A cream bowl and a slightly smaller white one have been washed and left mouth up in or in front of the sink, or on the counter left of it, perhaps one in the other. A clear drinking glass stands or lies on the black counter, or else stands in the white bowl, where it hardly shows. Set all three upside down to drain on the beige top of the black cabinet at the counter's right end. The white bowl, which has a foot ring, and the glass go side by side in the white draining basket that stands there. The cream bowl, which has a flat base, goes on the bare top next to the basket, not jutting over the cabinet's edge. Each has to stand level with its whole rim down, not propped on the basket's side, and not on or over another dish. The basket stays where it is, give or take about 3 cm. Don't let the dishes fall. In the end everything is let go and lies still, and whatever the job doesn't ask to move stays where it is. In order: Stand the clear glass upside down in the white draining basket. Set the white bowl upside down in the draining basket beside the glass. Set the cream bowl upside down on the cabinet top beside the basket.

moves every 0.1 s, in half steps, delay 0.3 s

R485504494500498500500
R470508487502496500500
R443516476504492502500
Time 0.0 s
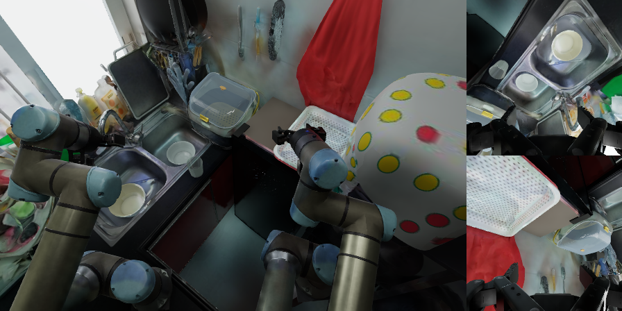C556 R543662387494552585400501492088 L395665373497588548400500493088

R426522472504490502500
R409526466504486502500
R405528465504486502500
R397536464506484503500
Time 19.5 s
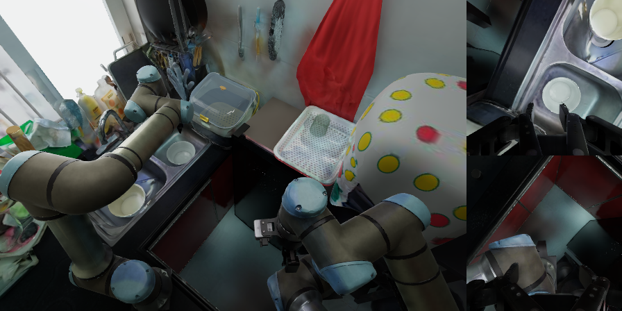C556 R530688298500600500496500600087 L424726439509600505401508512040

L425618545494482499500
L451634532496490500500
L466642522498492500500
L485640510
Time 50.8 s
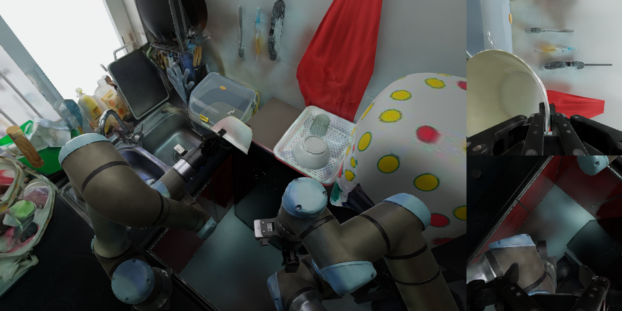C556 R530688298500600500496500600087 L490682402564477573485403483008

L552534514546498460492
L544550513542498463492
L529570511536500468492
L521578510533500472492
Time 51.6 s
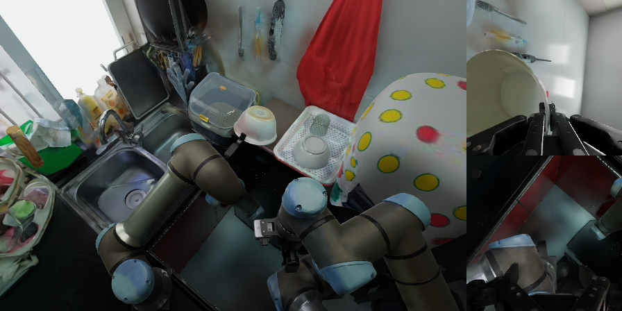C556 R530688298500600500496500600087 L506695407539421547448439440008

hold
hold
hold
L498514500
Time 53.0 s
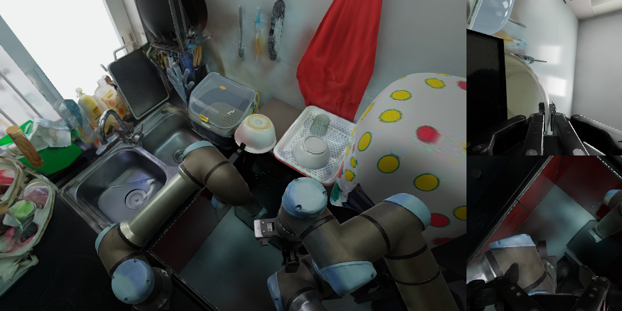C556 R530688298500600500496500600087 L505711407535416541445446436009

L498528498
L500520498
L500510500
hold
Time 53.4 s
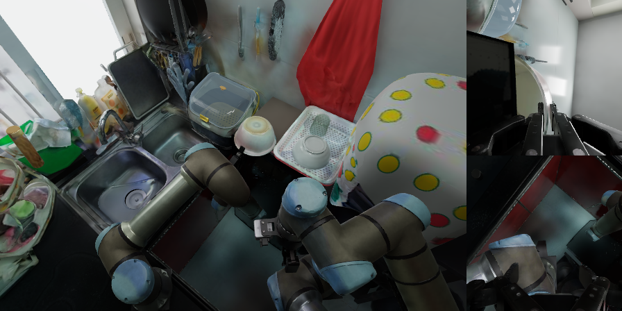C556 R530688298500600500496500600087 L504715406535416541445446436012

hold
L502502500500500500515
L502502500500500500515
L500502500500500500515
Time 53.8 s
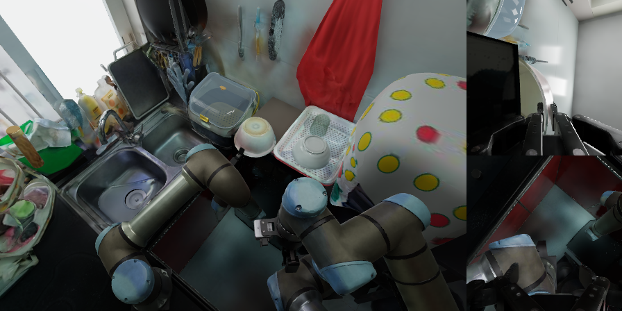C556 R530688298500600500496500600087 L504716406535416542445446436013

L500502500500500500510
L495514493
L488528485
L481542478
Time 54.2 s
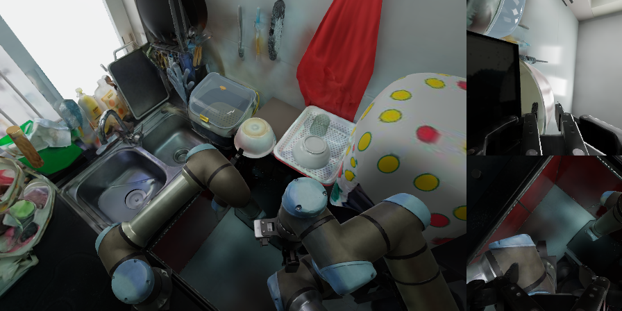C556 R530688298500600500496500600087 L504717406535416541445446436027

L479548474500498502500
L478532470497484523500
L478512468495470541500
L476488469495458559500
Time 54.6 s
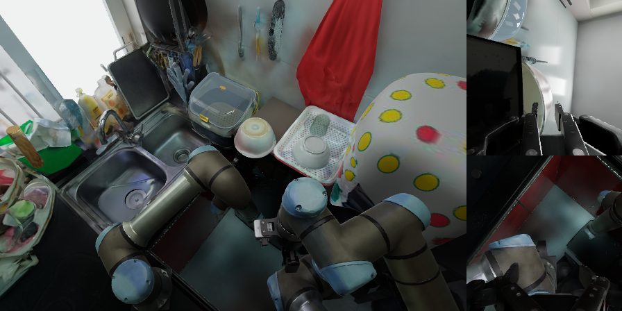C556 R530688298500600500496500600087 L502723403535416541446446436027

L476482469495454565500
L481478476499456575500
L490480481501460578500
L500480496507472580523
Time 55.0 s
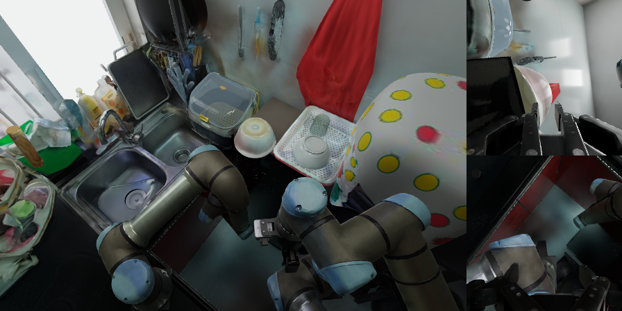C556 R530688298500600500496500600087 L497723397549432554482431429027

L506480503510480581523
L509480511510484581522
L509478511510484583509
L507480511510484583500
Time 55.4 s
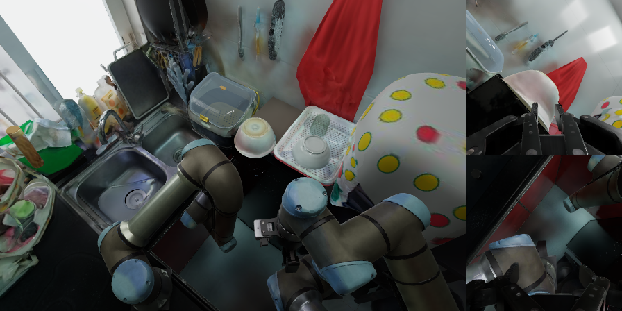C556 R530688298500600500496500600087 L497720396565460564532437429041

L507478511510486583500
L507482509509486575500
L507482509510488569500
L505488505506490552500
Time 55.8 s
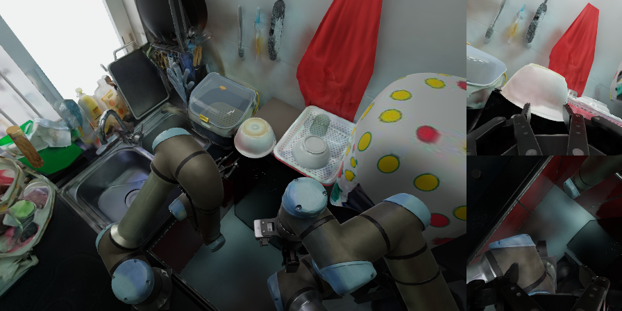C556 R530688298500600500496500600087 L498718398571490569562464430050

L502488504504494538500
L500494502502498516500
L500496500503500506500
hold
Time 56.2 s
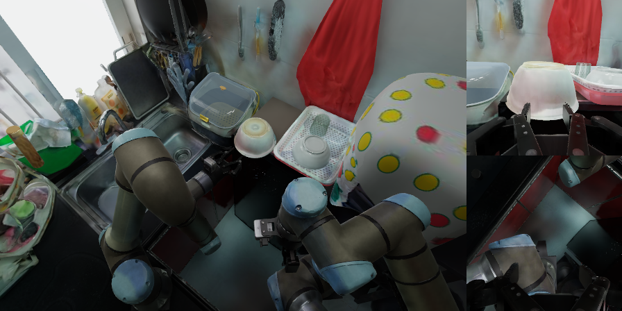C556 R530688298500600500496500600087 L499715399565515574576496435050

hold
hold
hold
L507500509
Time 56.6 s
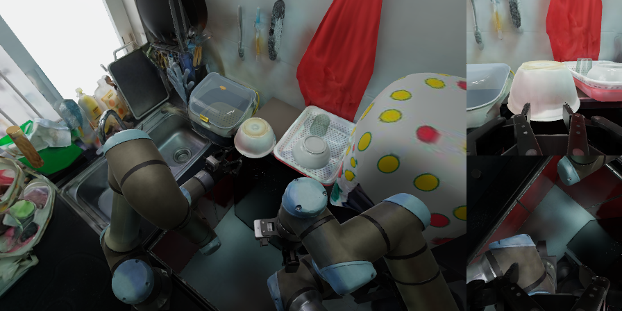C556 R530688298500600500496500600087 L500714399564517575576500435050

L516500520
L524500529
L524500529
L522500530
L524500531
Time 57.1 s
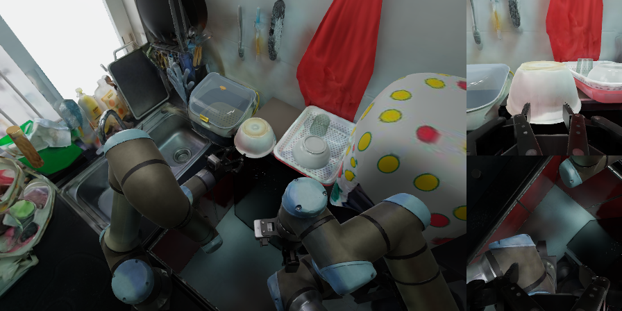C556 R530688298500600500496500600087 L501714401564517575576500435050

L528500535
L535500538
L539500544
L542500547
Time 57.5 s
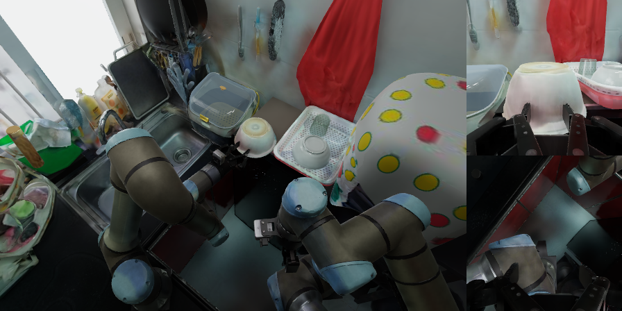C556 R530688298500600500496500600087 L507714408564517575576500435050

L544500547
L544500547
L544500547
L544500549
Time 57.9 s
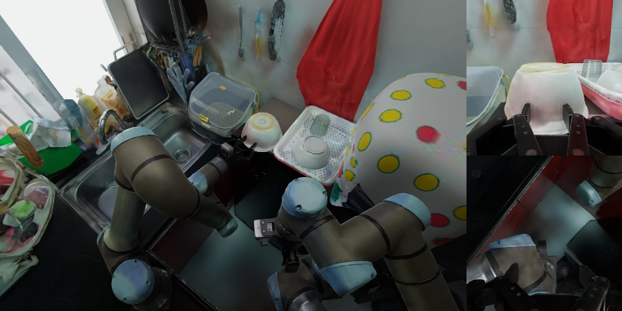C556 R530688298500600500496500600087 L514714416564517575576500435050

L544502547
L544502547
L541502544
L537500540
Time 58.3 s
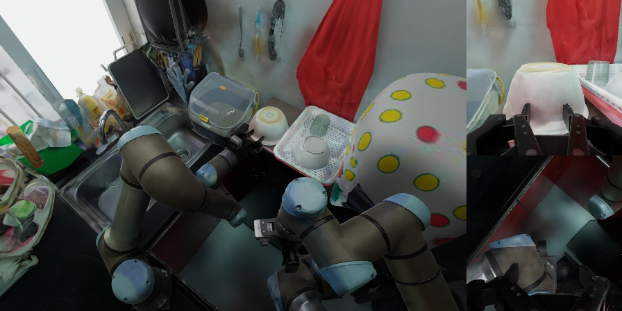C556 R530688298500600500496500600087 L522714425564517575576500435050

L521500524
L507500509
hold
hold
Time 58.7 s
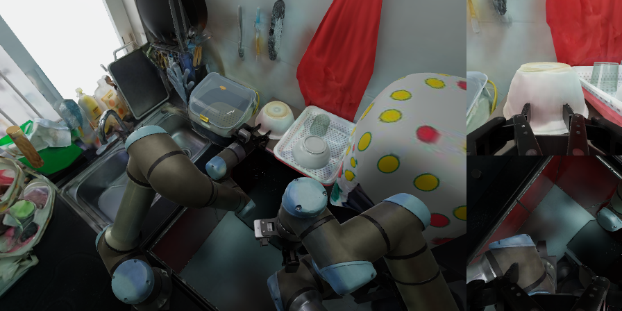C556 R530688298500600500496500600087 L529714431564517575576500435050

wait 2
L488494487
L479490476
L460470454495500505500
L451456441489500509500
L448434436480500516537
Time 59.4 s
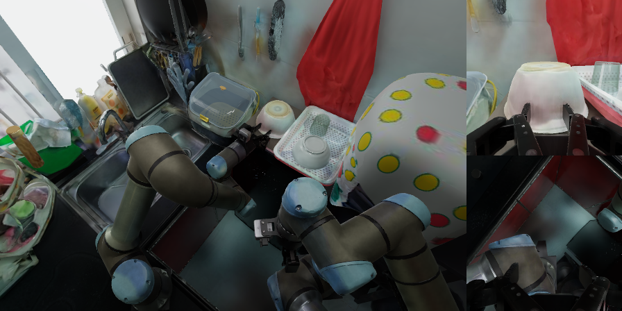C556 R530688298500600500496500600087 L527714430564517575576500435050

L453426439474500521537
L458422447473500523536
L462428450473500523523
L474446465480500516510
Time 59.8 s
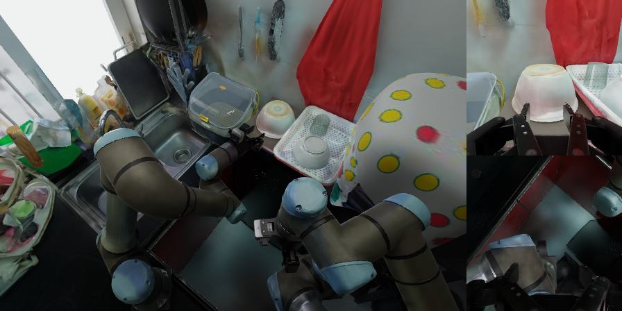C556 R530688298500600500496500600087 L519706420562529573576500435058

L481458474485500512500
L493482489493500505500
L497490494
hold
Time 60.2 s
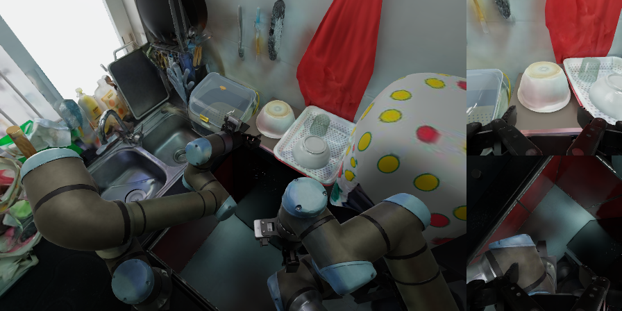C556 R530688298500600500496500600087 L513694412557548567576500435087

hold
hold
hold
hold
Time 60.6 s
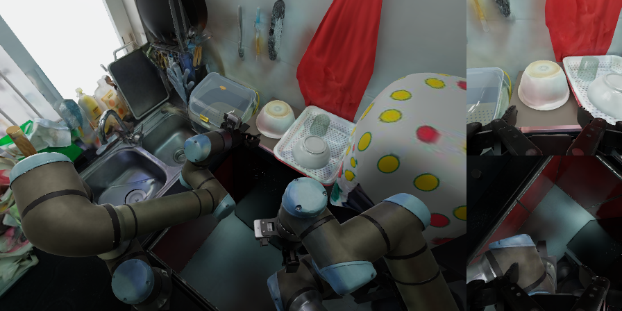C556 R530688298500600500496500600087 L512693411556550566576500435087

hold
hold
hold
hold
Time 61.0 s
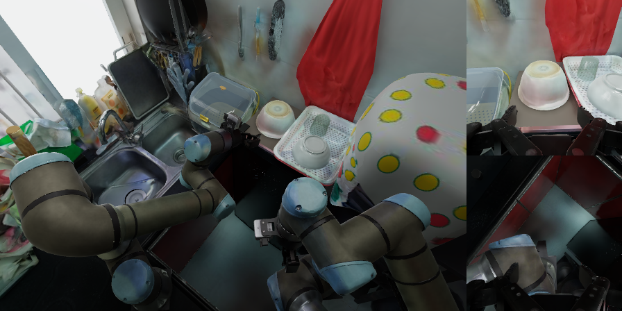C556 R530688298500600500496500600087 L512693411556550566576500435087

hold
hold
hold
hold
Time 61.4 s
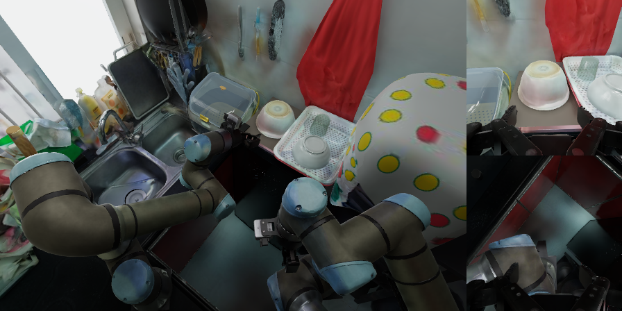C556 R530688298500600500496500600087 L512693411556550566576500435087

done
